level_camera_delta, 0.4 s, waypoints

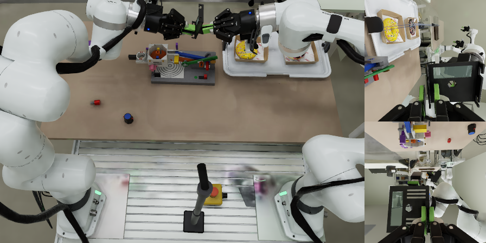R 78 752 686, -96 26 3, -3 0 -100, 7. L 26 791 718, 97 26 -4, 26 -97 0, 18. Camera 1051, 0 91 42, 100 0 0

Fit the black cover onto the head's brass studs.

R489515506520497484493 L446490499500500500499
